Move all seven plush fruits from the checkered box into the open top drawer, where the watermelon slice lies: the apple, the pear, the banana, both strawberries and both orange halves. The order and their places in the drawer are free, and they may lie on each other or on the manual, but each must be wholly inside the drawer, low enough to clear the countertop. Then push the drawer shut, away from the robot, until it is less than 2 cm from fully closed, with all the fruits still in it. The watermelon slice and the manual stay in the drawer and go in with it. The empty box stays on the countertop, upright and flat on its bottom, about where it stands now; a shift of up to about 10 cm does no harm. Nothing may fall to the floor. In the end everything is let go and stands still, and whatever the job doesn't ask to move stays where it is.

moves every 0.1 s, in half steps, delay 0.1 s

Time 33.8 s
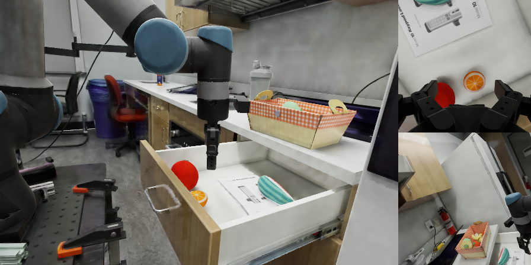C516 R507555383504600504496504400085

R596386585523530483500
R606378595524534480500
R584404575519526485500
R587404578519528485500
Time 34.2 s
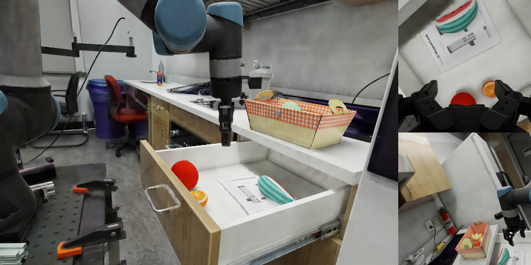C516 R518542392512599511485513402085

R591402580519528485500
R600392589521530484500
R609384596523530483500
R585410577517524486500
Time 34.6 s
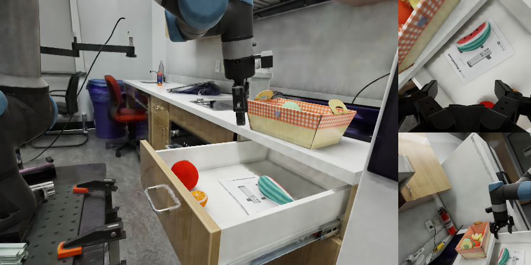C516 R529529401520596517475522406085

R588408580517524486500
R592406582517524486500
R601398591521530484500
R611394597524534480500
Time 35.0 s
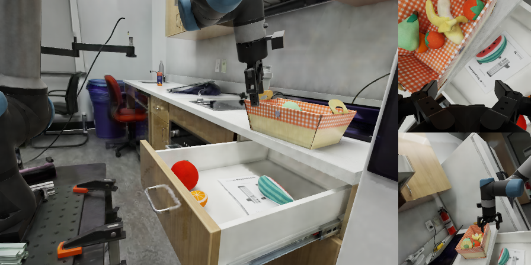C516 R540517411528594521467530411085

R587418578521528484500
R562444555515520490500
R536470533508512493500
R518486517505506497500
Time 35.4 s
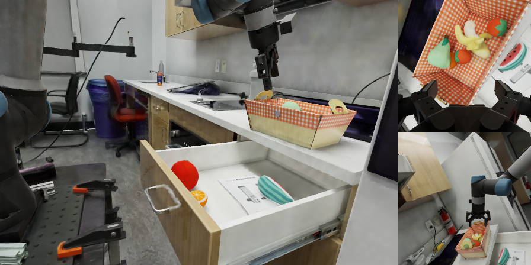C516 R551507420537589525459540418085

R507496510
R504500507
R502502504
R501502502
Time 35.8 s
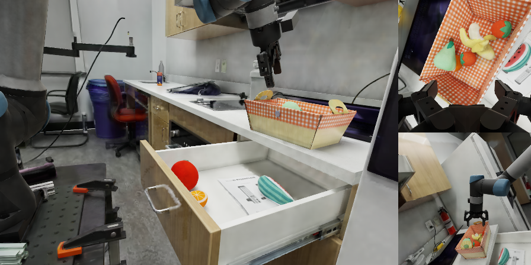C516 R552505421539589526458542420085

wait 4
R512514509
R545550533
R583600565
R613650591
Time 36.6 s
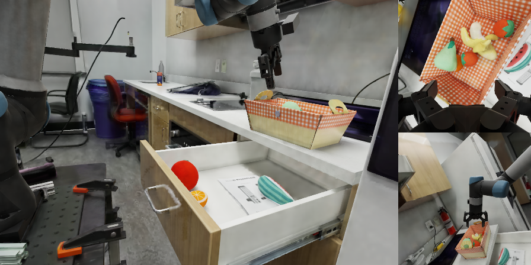C516 R554508423538589526458542420085

R620676605497500499500
R603664594
R571622568
R542578543
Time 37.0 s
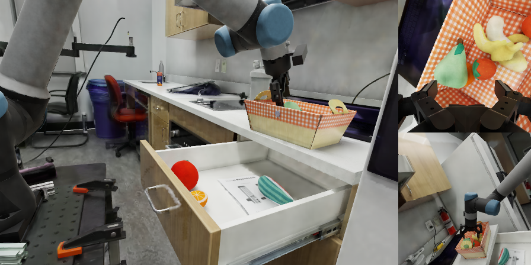C516 R567526434538589526458541419085

R521542523
R510522510
R505510504
R503504501
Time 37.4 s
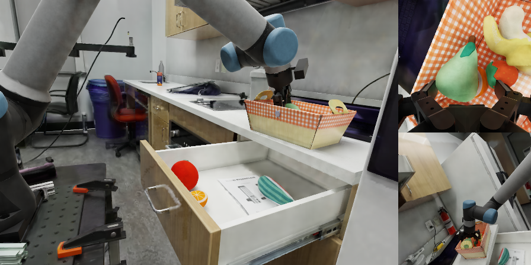C516 R571533438539589525458541419085

hold
hold
hold
hold
R497498499500500500460
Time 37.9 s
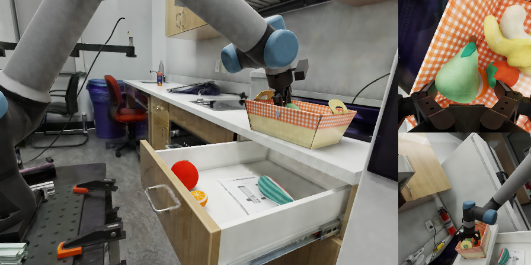C516 R572533438539589525458541419085

R497498499500500500460
R497498499500500500460
hold
R496500497500500500460
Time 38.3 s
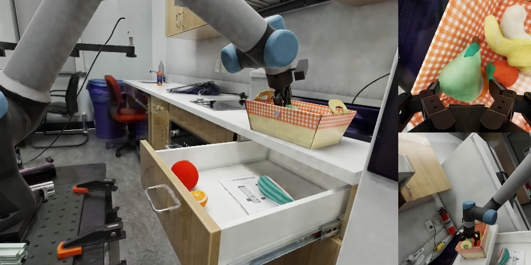C516 R572533439539589525458541419063

R496500497500500500460
R496502497499500503460
R495504496499500503460
R495504496499500503460
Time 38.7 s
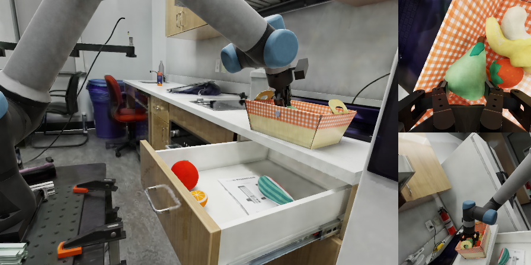C516 R572533439540588525458542419046

R495504496
R495504496
R495504496
R495504496
R485480490
R478456485
R456424469499498503490
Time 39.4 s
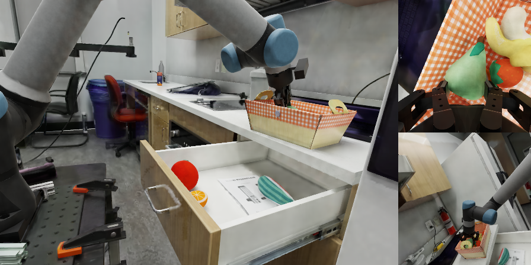C516 R571532438539589525458541419045

R439396458497496504460
R415382444494488506460
R400378433490482507460
R387382425487476509490
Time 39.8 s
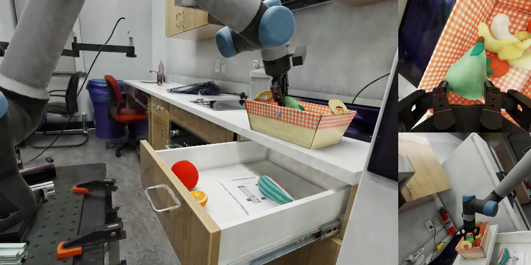C516 R566522434537589525459540418045

R408410438489480508490
R401416435489478508490
R398418432488478511490
R385412426486474512490
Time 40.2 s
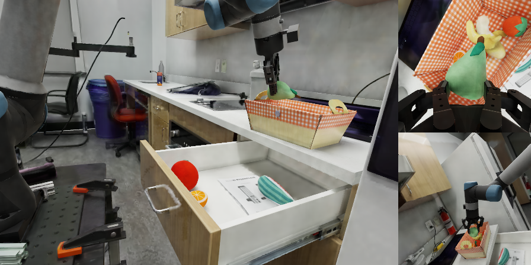C516 R554511427532592523465534413045

R377406419486472512490
R370402415484472513490
R399424434489478508490
R428446455492484507490
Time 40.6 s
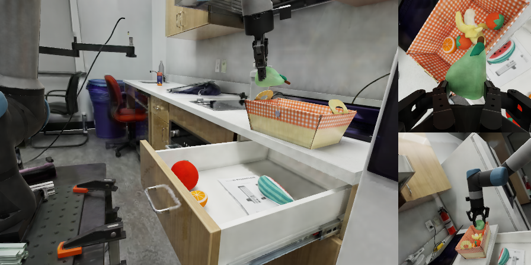C516 R541500418525595520474527407045

R455468472495492503490
R475482484
R486490491
R492494493
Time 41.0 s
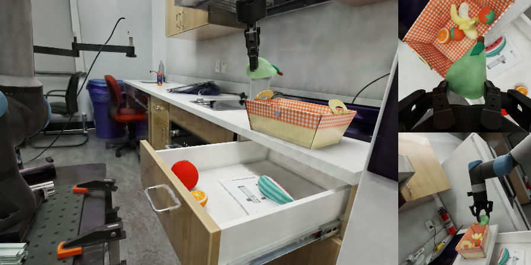C516 R534496414522596519478524405045

R495496496
R496496497
hold
hold
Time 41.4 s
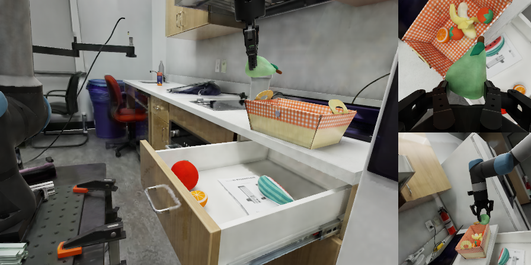C516 R533495413522596518478523405045

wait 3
R504528500498496501490
R507598492493488504490
R503696480485476510490
R484798466476464515490
